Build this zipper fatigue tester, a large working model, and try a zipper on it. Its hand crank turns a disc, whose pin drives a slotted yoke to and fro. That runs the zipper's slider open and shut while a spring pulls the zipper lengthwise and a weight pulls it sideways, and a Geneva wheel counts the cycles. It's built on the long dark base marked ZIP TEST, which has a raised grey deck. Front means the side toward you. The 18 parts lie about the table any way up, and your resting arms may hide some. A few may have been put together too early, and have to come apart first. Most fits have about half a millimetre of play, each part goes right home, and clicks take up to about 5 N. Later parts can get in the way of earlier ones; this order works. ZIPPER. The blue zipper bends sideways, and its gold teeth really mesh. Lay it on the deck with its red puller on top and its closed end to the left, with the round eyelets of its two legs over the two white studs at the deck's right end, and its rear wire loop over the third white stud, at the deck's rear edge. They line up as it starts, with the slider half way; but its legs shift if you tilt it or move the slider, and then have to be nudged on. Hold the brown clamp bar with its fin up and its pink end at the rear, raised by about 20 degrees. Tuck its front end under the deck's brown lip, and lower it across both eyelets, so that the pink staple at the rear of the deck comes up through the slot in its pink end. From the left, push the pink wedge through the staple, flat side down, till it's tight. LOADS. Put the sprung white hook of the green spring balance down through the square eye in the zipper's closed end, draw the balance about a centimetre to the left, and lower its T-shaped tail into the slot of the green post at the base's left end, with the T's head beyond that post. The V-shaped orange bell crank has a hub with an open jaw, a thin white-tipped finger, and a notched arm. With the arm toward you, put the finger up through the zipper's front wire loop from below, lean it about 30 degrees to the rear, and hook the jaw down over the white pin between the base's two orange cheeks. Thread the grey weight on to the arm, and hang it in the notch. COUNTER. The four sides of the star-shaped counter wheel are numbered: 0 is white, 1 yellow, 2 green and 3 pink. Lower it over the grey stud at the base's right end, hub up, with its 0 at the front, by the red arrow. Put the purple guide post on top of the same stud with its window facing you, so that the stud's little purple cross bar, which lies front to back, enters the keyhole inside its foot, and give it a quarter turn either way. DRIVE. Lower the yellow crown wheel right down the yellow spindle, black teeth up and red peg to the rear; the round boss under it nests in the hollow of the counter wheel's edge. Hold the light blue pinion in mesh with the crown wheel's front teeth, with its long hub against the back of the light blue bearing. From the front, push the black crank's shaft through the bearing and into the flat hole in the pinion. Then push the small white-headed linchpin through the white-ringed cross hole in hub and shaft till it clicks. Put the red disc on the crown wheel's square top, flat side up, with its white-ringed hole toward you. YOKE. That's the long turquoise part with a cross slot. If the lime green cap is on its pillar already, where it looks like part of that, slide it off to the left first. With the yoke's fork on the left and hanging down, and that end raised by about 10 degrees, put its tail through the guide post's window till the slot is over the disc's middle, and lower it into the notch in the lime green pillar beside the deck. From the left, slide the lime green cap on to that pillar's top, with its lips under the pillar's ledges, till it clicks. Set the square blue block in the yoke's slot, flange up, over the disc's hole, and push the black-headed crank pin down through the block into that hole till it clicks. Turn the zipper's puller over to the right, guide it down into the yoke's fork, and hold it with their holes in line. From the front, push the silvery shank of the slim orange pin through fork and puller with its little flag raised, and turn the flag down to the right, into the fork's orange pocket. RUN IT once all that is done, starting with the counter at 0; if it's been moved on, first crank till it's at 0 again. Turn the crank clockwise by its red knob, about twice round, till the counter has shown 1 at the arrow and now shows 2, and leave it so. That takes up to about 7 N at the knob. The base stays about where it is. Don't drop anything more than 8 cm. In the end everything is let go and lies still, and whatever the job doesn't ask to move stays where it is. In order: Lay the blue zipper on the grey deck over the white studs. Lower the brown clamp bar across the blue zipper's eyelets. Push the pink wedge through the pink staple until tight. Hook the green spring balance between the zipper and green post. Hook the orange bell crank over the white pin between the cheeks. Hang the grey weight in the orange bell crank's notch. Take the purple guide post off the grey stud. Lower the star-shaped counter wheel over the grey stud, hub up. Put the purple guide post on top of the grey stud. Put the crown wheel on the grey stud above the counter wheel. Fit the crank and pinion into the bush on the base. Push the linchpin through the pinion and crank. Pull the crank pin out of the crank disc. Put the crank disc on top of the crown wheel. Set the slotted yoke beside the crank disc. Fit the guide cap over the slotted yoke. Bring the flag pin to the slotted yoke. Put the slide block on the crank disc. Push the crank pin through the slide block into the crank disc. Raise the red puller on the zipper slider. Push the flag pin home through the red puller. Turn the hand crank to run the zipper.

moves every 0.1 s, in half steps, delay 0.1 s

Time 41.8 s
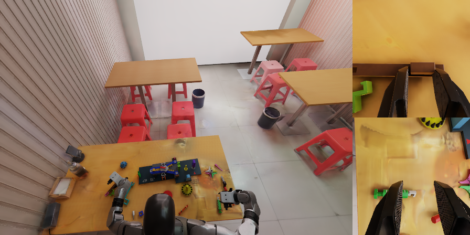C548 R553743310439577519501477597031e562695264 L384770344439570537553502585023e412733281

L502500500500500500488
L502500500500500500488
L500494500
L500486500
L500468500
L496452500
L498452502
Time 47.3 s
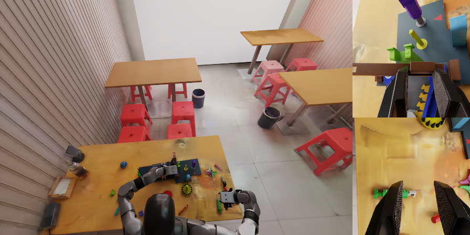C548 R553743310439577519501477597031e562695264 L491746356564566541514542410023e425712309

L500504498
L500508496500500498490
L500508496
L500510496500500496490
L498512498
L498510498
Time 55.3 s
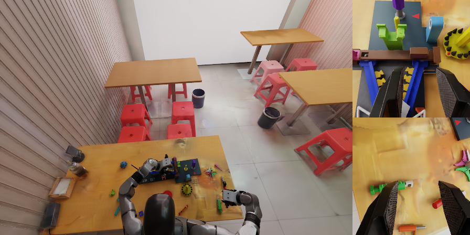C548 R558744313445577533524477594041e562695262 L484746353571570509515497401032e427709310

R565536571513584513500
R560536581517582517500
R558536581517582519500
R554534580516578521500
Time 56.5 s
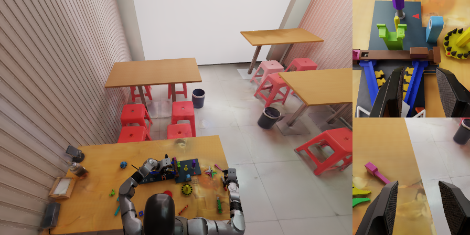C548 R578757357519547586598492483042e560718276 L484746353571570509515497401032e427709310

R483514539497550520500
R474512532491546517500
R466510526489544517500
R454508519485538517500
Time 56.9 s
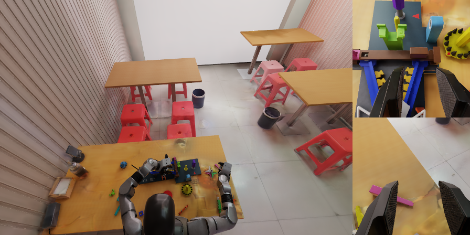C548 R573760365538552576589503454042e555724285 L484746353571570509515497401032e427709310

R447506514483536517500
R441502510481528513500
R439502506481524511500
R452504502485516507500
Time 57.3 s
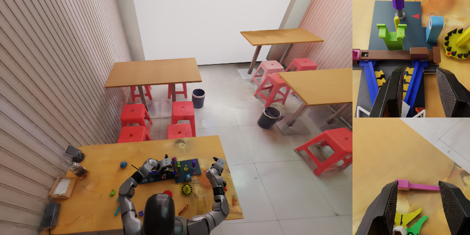C548 R563762367546565561576506435042e548728294 L484746353571570509515497401032e427709310

R462504501488510505500
R480496503494504500500
R487488507
R493486510
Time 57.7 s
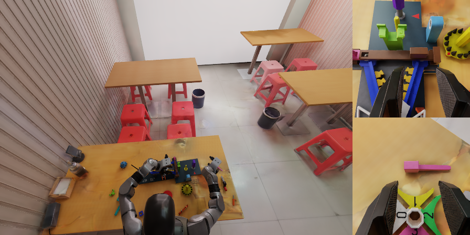C548 R558764366548571551571503429042e544729298 L484746353571570509515497401032e427709310

R491484511504496498500
R491484511504496498500
R493488510
R498490506
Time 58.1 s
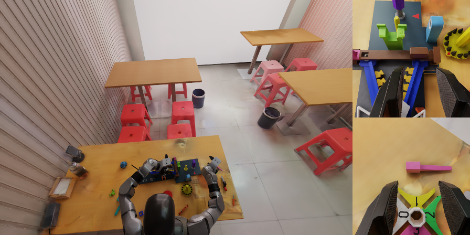C548 R557763367548571552571503430042e544729299 L484746353571570509515497401032e427709310

R500494504
R500496502
hold
hold
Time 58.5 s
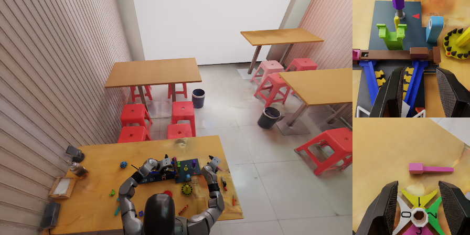C548 R557763367548570553572504430042e544729299 L484746353571570509515497401032e427709310

hold
R507508509502500500491
R515518515502500502491
R525530520500502500495
R527536520
R525536518
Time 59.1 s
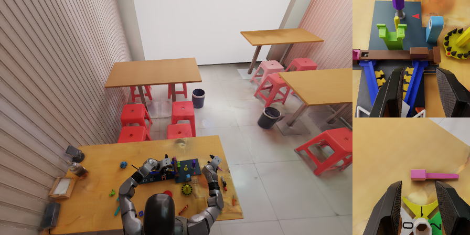C548 R558765370546570554572506431034e543727301 L484746353571570509515497401032e427709310

R525534514
R518524507
R510516501
R504508498
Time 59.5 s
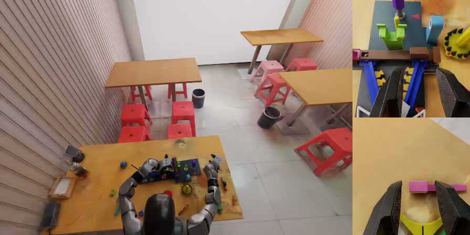C548 R562769373547571553571505430034e540726305 L484746353571570509515497401032e427709310

hold
R500502500500500498475
R500502500500500498475
R500502500500500500488
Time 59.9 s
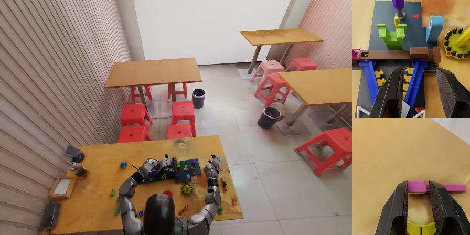C548 R562770373547571553571505430020e540726305 L484746353571570509515497401032e427709310

R500502500500500500490
R500502498500500500490
R500502498500500500490
R500494498
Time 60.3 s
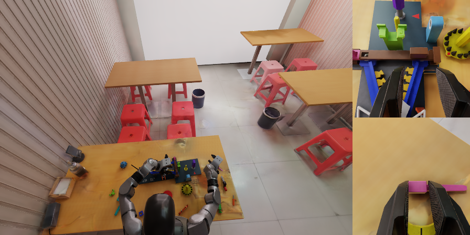C548 R562770373547570553571505430019e540726305 L484746353571570509515497401032e427709310

R500488498
R498470500
R500456500
R498458500
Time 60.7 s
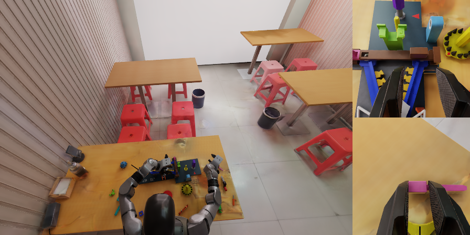C548 R562767373548570553572504430019e541725304 L484746353571570509515497401032e427709310

R498464500
R498478500
R498488500
R498492502
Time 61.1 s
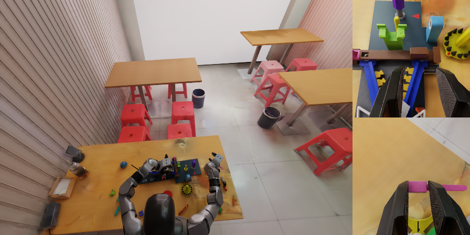C548 R562762373548570553572503430019e543724304 L484746353571570509515497401032e427709310

R500494502
R502496500
R502496500
hold
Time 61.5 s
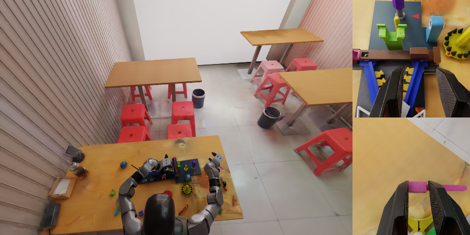C548 R562762373548570553572504430019e543724304 L484746353571570509515497401032e427709310

hold
hold
hold
R492480497502498502490 L490490495499494488500
R486462495506498502490 L483480491498486476500
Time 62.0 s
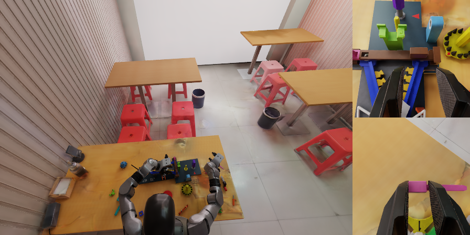C548 R562761373547570553572505430019e543724304 L484746354572569510516497401032e426710309

R449432508511488511490 L463476483499472464500
R416414522515478519490 L449476480503464458500
R391410532514472523490 L430474475509458463500
R383416535514468523490 L426470472514456471500
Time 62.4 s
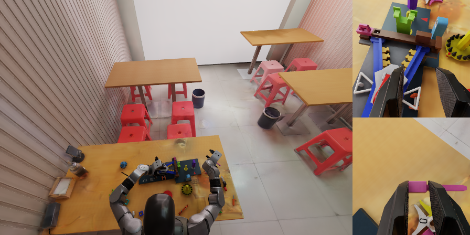C548 R553749375538569561576514437019e544723304 L473745351579556525536492407032e414713300

R375428533510466523490 L428468465517460485500
R372438527508466521490 L433470457519464493500
R366446520507464519490e445494536 L449476454518472503500
R363452514505462514490e437496535 L463482453516478507500
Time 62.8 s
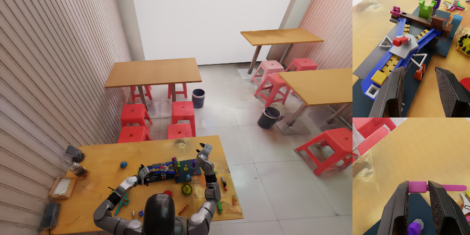C548 R531735380515568572584529455019e538719310 L457743345571549550559497419032e403711282

R363458508503462510490 L483490459512488507500
R371466503502464504490 L491502465508492507500
R362486492498460498490 L501502482
R355500483496458494490 L501502490
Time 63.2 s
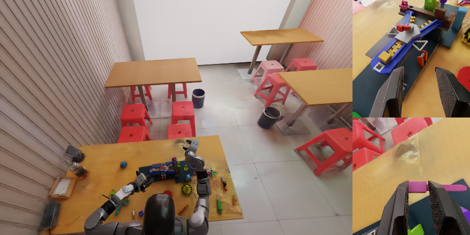C548 R506727382494566575590536476019e527717315 L452742339564549559566506425032e400704273

R356520473493458483490 L500504496
R360536468492458477490e423496508 L498506496
R378566467493460463490e426502501 L498508496
R396588468495464454490 L498506496
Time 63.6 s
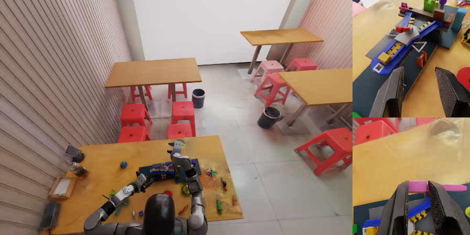C548 R480731376480570568596527500019e516716317 L452741338564548560566506425032e400703273

R433596487499474454490 L498504496
R452594500501480460490 L498504498
R479566512502490474490
R491542513503494486490
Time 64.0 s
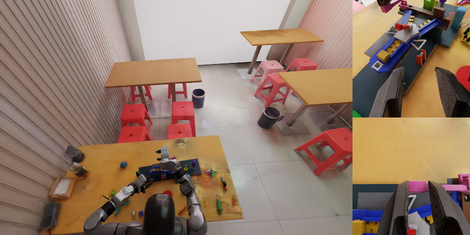C548 R468747374486576564599505516019e506716317 L452742338563549560566506425032e400703272

R497518510502498494490
R494506504
R490498499
R492496499
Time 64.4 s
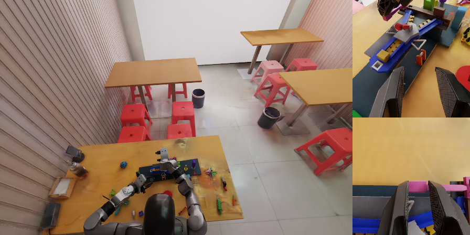C548 R468751375489576564599501516019e504714317 L452742338563549560566506425032e400703272

R490496499
R492496499
R496496502
R496498500
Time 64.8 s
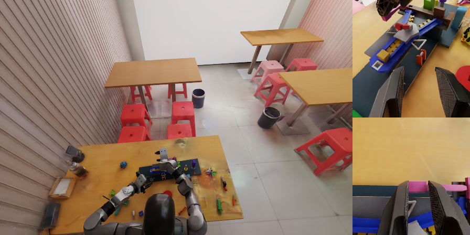C548 R468751375488576564599501517019e504714316 L452742338563549560566506425032e400703272

hold
hold
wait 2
R502502500506500500490
R504502500510502499490
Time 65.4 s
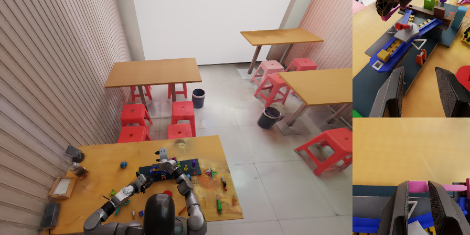C548 R467751375488576564598501517019e504715316 L452742338563549560566506425032e400703272

R506502500512502499490
R508498503514504499490
R508500503514504501490
R508498503514504501490
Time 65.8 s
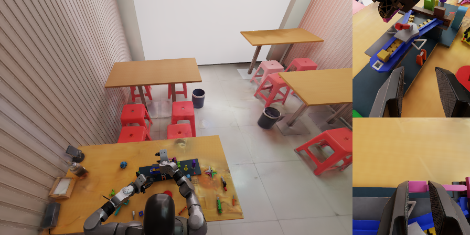C548 R468752375489571569599499516019e506719315 L452742338563549560566506425032e400703272

R506498504508502501490
R504496502
R504500502
hold
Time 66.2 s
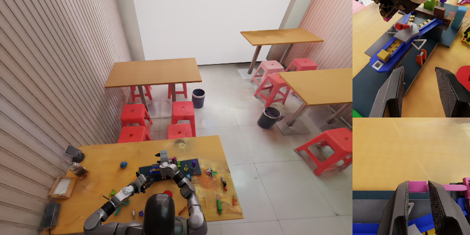C548 R469751375490568573599499515019e507721315 L452742338563549560566506425032e400703272

R504502500
R506502500
R508504501
R508504501
